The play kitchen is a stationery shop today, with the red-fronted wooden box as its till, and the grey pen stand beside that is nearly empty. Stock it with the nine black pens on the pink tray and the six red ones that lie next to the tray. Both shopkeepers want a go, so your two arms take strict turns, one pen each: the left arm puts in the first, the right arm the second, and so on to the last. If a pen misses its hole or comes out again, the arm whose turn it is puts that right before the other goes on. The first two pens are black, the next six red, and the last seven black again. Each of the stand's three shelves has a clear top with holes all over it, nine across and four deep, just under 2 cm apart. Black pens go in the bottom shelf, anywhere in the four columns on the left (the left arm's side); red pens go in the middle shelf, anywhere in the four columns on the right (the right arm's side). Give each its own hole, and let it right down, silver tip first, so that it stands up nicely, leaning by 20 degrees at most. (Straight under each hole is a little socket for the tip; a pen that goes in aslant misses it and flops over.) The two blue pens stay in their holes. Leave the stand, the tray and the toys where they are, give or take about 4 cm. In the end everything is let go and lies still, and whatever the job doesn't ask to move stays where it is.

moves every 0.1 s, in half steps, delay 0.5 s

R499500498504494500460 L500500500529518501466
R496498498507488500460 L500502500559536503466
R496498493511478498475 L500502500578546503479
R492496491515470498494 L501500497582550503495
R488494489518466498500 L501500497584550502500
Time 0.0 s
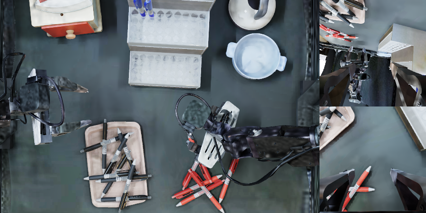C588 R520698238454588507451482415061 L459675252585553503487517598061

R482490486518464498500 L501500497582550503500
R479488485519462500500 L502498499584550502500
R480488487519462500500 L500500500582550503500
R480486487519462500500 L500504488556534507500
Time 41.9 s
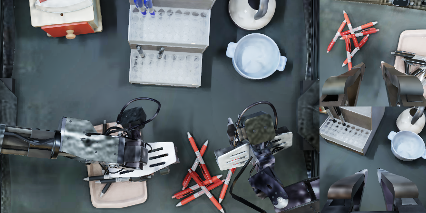C588 R539674246479572566405501468016 L502691214535589472409526468026

L539502480491482508500
L528492485493488504500
L524488485494490501500
L522486486494490501500
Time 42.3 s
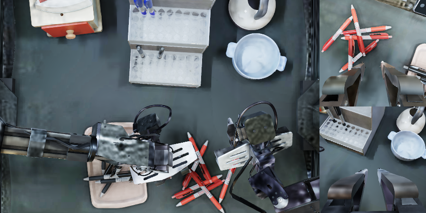C588 R539674246479572566405501468016 L511698211531590471413516454026

L520488487495488503500
L520484490495490503500
L515480490496494500500
L512480490496492500500
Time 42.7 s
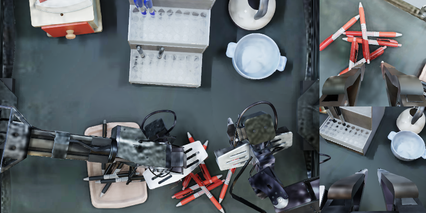C588 R539674246479572566405501468016 L516702210529591470416508446026

L515480490496490500500
L515482490494490501500
L514476491494494499500
L510472496
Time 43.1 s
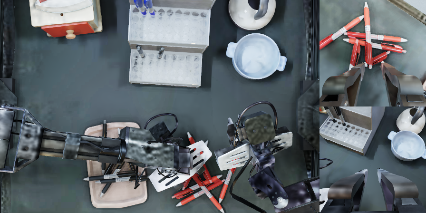C588 R539674246479572566405501468016 L519705208527591469420503440026

L507470496
L508470497
L508470497
L506470499
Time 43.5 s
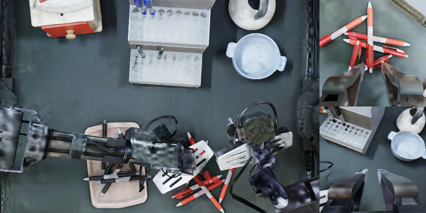C588 R539674246479572566405501468016 L520707207525591468423499436026

L507470500
L506474499
L506476501
L503484501
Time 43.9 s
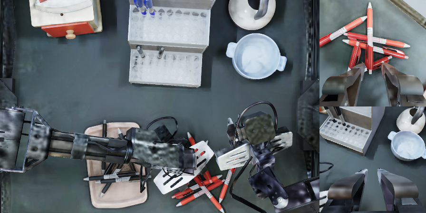C588 R539674246479572566405501468016 L520707207525591467423498436026

L500490500
hold
hold
hold
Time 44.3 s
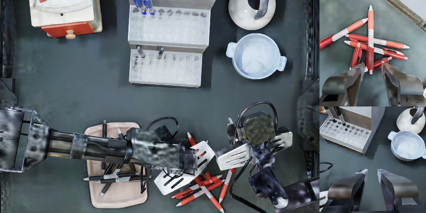C588 R539674246479572566405501468016 L521705207526591467424499435026

hold
L502514496
L507524496
L507526496
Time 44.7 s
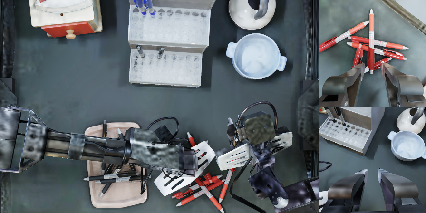C588 R539674246479572566405501468016 L521704207527590467424500435026

L503536493
L504540491
L501536490
L500534488
L501532487
L500532488
L500534488
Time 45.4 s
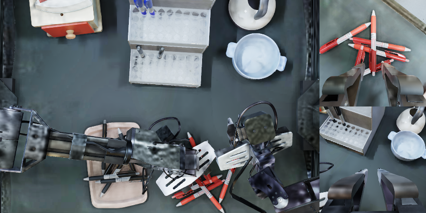C588 R539674246479572566405501468016 L523705207529590467424500435026

L501534487
L501534487501500502500
L500528486
L497524488
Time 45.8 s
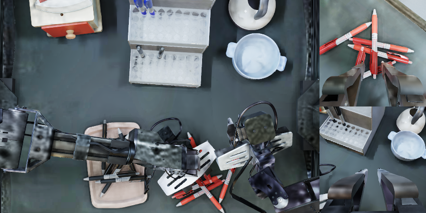C588 R539674246479572566405501468016 L523707206528590467424500435026

L496524490
L494526494
L495524496
L496524493
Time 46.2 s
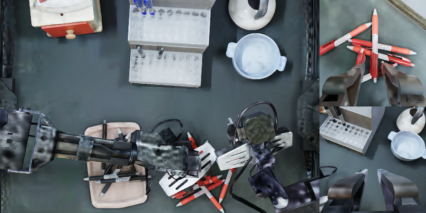C588 R539674246479572566405501468016 L524708205529590467424501435026

L495518496
L498508497
L501504497
hold
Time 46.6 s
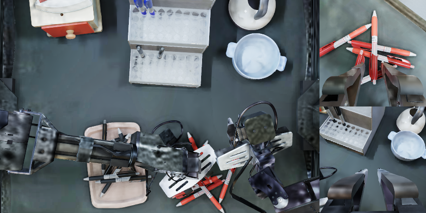C588 R539674246479572566405501468016 L524709205529590467424501435026

hold
hold
hold
hold
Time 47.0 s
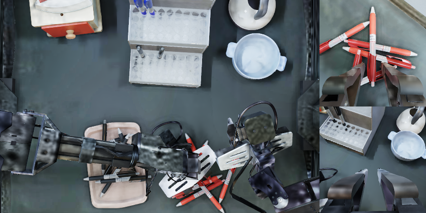C588 R539674246479572566405501468016 L524711204528590468424500435026

L500500500500500500474
L499500503500500500474
L500500500500500500487
L500500500500500500490
L499500503500500500490
L500500500500500500490
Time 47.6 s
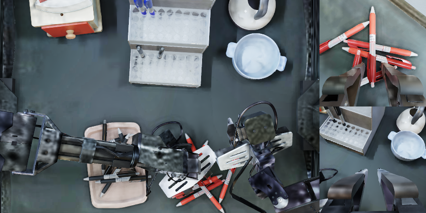C588 R539674246479572566405501468016 L524711204528590468424500435020

R516496495494504501500 L498486501
R531492490488508500500 L499472503
R550492483481512500500 L500444504506504499490
R560496474477514500500 L501416506512510497490
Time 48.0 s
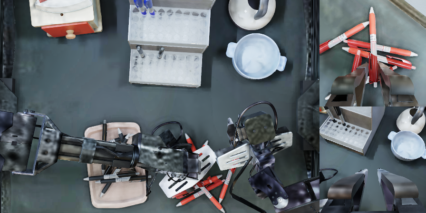C588 R539674246479572566405501468016 L524711204528590468424500435011

R547498477481512500500 L504416507510508494490
R536504482481512500500 L503414508513510494490
R535508480480512498500 L497408511516514495490
R537510479478514499500 L498394515520516494490
R526508486484510501500 L499418513516512495490
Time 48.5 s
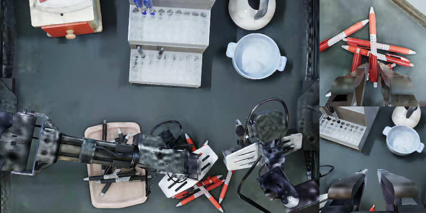C588 R545672245482577561404499473016 L523709205525592469423500436011

R521512484484510501500 L496418517517514494490
R520518483481512500500 L495414527520516494490
R522520479478514499500 L494402535522518493490
R515514486485510498500 L496422524515512493490
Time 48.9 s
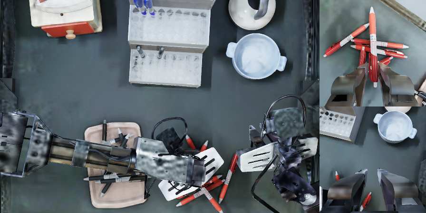C588 R552672241486584553402495481016 L523698207524594476419505442011

R511518488483512499500 L493426530517514494490
R510524486478516499500 L492424540522518493490
R510526482477518500500 L489412550525518494490
R509530480477518500500 L488412560525518494490
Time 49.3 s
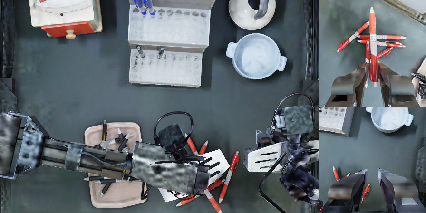C588 R556674238489590543401493489016 L522685212522596486414512451011

R506532480477516500500 L488418567526518493490
R505532482476516499500 L488422571526516493490
R505532482476518499500 L489424580526516493490
R504534481476518499500 L487428584527516495490
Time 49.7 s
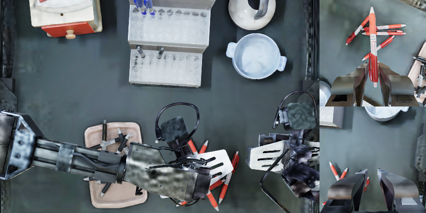C588 R558677235491594533400492498016 L520676217522597495410518461011

R502532480477518500500 L487432584526516496490
R503532479474518500500 L486436587526514496490
R504532481474518500500 L484440591527516495490
R504530481476516499500 L484442591526514493490
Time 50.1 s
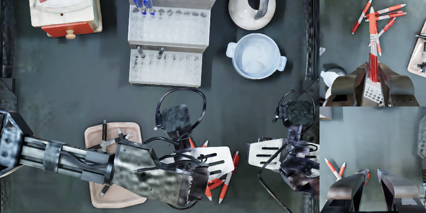C588 R559682232493597522401492507016 L518667225523597505406523474011

R505526482478514499500 L481452590527516495490
R508524483478514499500 L480460593529516498490
R509524485478514499500 L480462588529516498490
R509518487483512499500 L482466592529516498490
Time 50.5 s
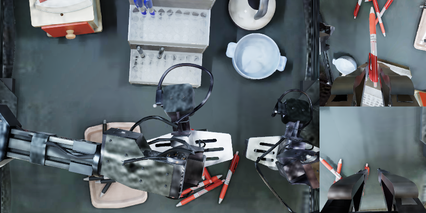C588 R559687228494600506402493520016 L516657239526595518404528491011

R507514489486512500500 L480468593529518498490
R507512489487510499500 L483470589527516497490
R505510492492506498500 L482474592528516496490
R503508498 L483474593531518497490
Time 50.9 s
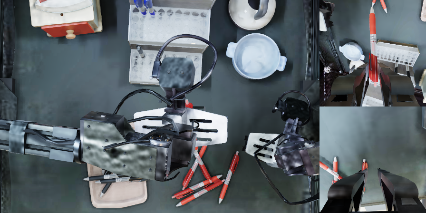C588 R560691226494600496404496527016 L513652250529591528405530504011

R503504498 L484478583529514498490
R504506500 L484478583529516498490
R502504499 L485482589532520499490
R503504501 L487484574528516499490
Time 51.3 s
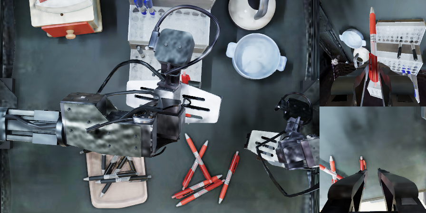C588 R561692224493599488406498533016 L511648263534586538406529519011

R500504500 L489486576529516498490
L491488572532520499490
L491490560528516499490
L493490556526514500490
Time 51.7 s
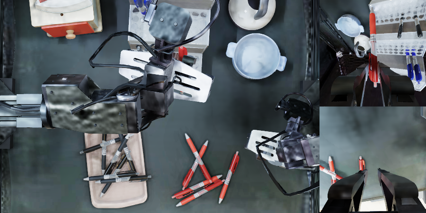C588 R561692224494599487406498534016 L510645276540579547410526534011

L496492550526516500490
L498492549525516498490
L494494539521512499490
L495494534519510500490
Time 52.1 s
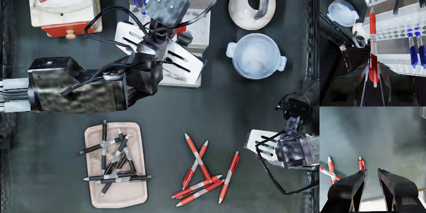C588 R561693224494599487406499534016 L509644287547570554414520547011

L496494528519510500490
L498492527519512500490
L498494527519512500490
L498496527520512502490
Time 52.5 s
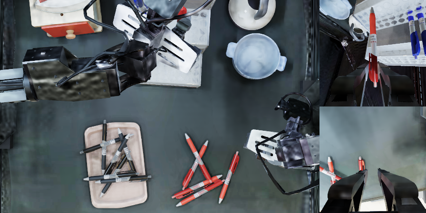C588 R561693224494599487406499534016 L509644295553562558420514558011

L498498527520510502490
L497494518514508500490
L495494515510504501490
L491494513
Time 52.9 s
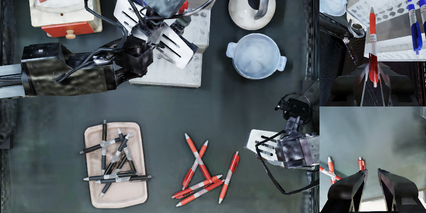C588 R561693224494599487406499534016 L510644297556557560423510563011

L492494510
L492494510
L492494510
L495496508
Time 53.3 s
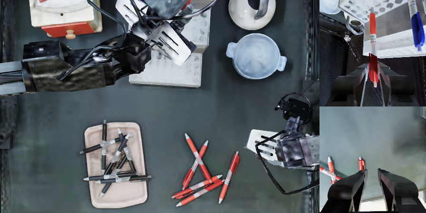C588 R561693224494599487406499534016 L511644299560552561427504568011

L497498507
hold
hold
hold
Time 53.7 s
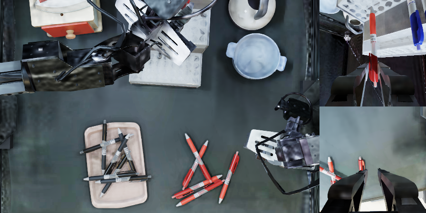C588 R561693224494599487406499534016 L511644300560551561427503568011

hold
hold
hold
R489500486501500502511 L501504497503502498490
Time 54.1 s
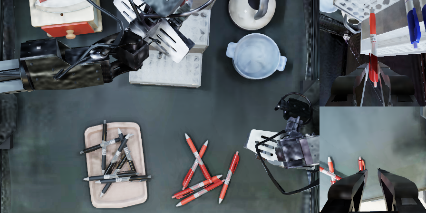C588 R561693224494599487406499534016 L510643301560551562427503568011

R476504473501500502511 L501508494510502496490
R459510453498498501506 L503514493511502498490
R449514442 L505520490512504500490
R457512447 L508520486509506499490
R464516454 L507512484504504500490
R468518461 L508508486
R472520463 L506506487
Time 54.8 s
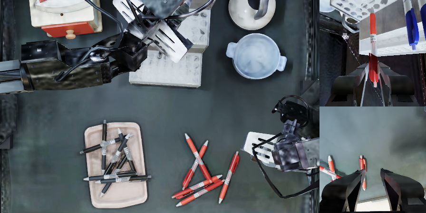C588 R559694221494599487406499535026 L510644302560548564427501568011

R476514470 L506506487
R482508476 L504508488
R486506481 L506508487
R489508483 L505506490
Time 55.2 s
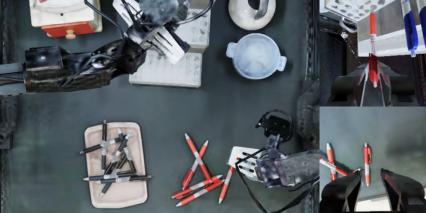C588 R551698213495599487406500534026 L510646302561544565428497569011

R490508485 L504506495
R489506483 L502506499
R492508484 L501504502
R491506482 L503506501
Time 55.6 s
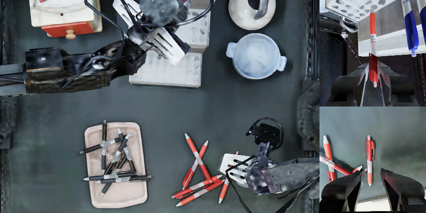C588 R548701210495599487406500534026 L510646301561544565428497569011

R494502487 L501506502
R496496490
R497494492
R497494492
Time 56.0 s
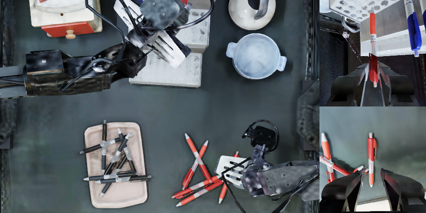C588 R547704208495599487406500534026 L510646300562545565428498570011

R497494492
R497492492
R500494493
R498494497
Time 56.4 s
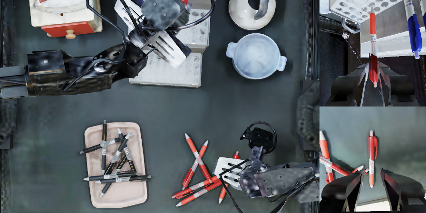C588 R546705207495599487406500534026 L510647300561545565428498570011

R499496498
hold
hold
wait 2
R502516499502500499500 L499516498
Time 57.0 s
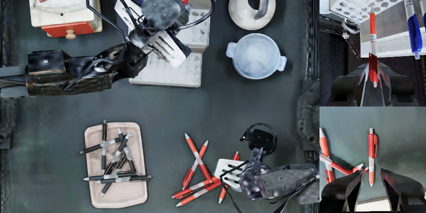C588 R546705207494599487406499534026 L510647300561545565428497570011

R506532499502500496500 L498534497499500503490
R508532502504500495500 L496532498
R508528502 L496528498
R507528500 L499524498
R506530501 L499528498
R506528501 L499530498
R508522502 L499522498
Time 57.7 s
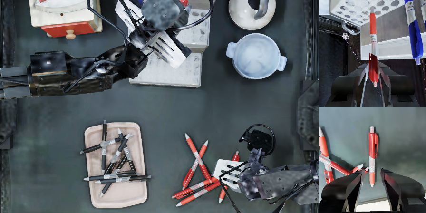C588 R546707206494599487406499534026 L510650300561545565428498569011

R511518503 L499522498
R512518504 L499518498
R510520505 L497518499
R512520504 L498516497
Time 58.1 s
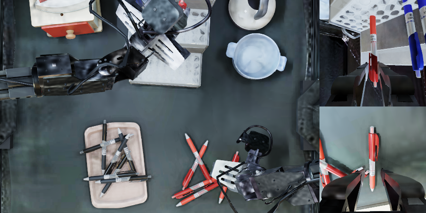C588 R545710205494599487406499534026 L510654300561545565428498569011

R509518504499500498500 L501510497500502500490
R506514501498498501500 L503504498501502497490
R507512503
R510510505
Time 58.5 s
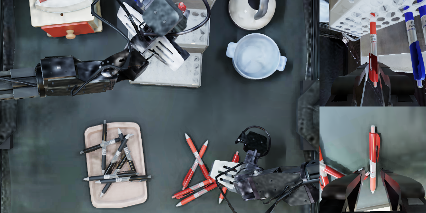C588 R545711205494599487406499534026 L510656300561545565428498569011

R513512506 L499504498
R511510507 L498504501
R511510507 L498504501
R511510507
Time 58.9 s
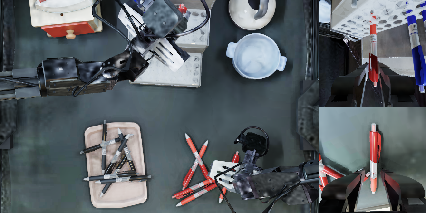C588 R544713204493599486406498534026 L511657300562545564428499570011

R510508505
R507504503
R502502503
hold
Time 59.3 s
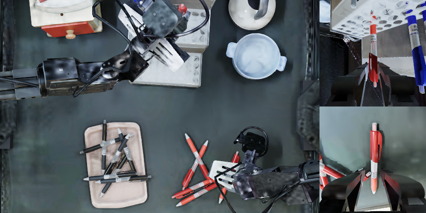C588 R544713204492599486406498534026 L511658300562544564429499570011

hold
R500500500500502500474 L500500500501500502514
R500502500500500500474 L499500498501500502508
R500500500500500500487 L500498500
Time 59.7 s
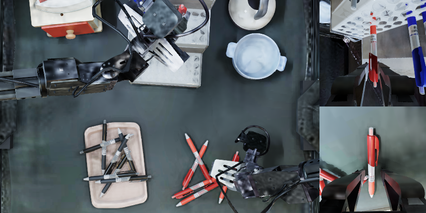C588 R545714205494599486406499534026 L511658300562544564429499570011

R501502502500502500492
R500500500500500500492
R500500500500500500492
L491498489
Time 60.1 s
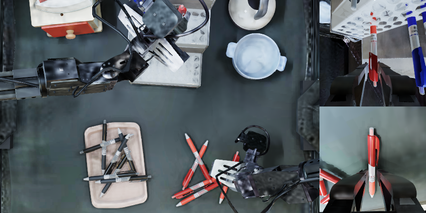C588 R545714205494599486406499534011 L511658300562545564429499570016

L480498479
R500486500 L477494467501508506500
R500472500 L481478462505516511500
R499446506507496500492 L484482463506524517500
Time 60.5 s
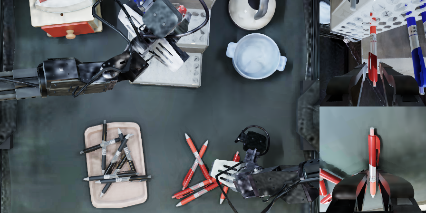C588 R545714205494599486406499534009 L511658300562545564429498570019

R494422506512494504492 L485486462507528522500
R491434501510494505492 L491490468504520514500
R490434504513488506492 L494494471502518511500
R489424512520486506492 L494496468501520513500
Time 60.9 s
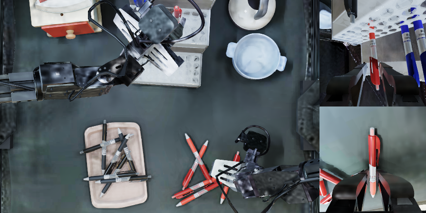C588 R546713205494599487406499534009 L508660298561547564430494571019

R489414516523486507492 L494494464502522515500
R491410522525484506492 L494498461503522517500
R490412530526482507492 L493500459503522517500
R489418531525484506492 L495504458502520515500
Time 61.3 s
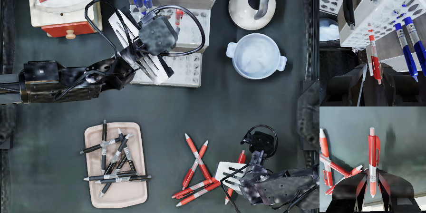C588 R547704207495600493405498531009 L505659293563552558442482579019

R486422535526484507492 L494504457503522517500
R486422542529482508492 L495506454504524518500
R488430538523484507492 L495506458502520515500
R487432543525482506492 L496508455502520515500
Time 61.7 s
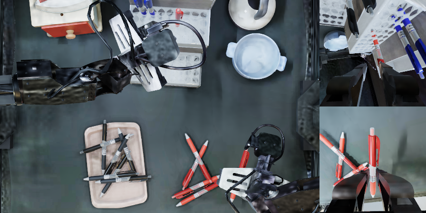C588 R546692211494600507403493522009 L504661289563559551456473585019

R485432552529482508492 L498508452504522518500
R485438547524486508492 L500506455502520515500
R485442552524486508492 L502510454502520515500
R484442562528482506492 L504510450503522517500
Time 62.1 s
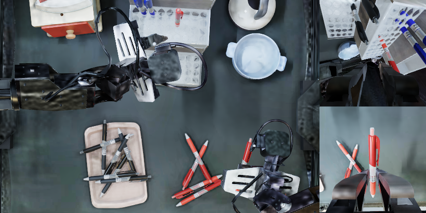C588 R546679219491597524401488510009 L502664282561566544474464590019

R485448555525486506492 L506510456504520514500
R484450562526486507492 L505516452503522517500
R483450570529486508492 L508518448504524518500
R486458563526488507492 L506516454503520517500
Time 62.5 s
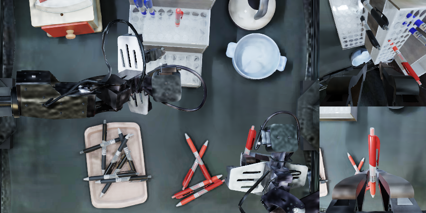C588 R545671227487592536401486499009 L501667276557572540489459590019

R487464570528488506492 L507516451503520517500
R489466576532484506492 L506520446503522519500
R489470566527488505492 L508516452502520515500
R488472567529486505492 L508516448502520515500
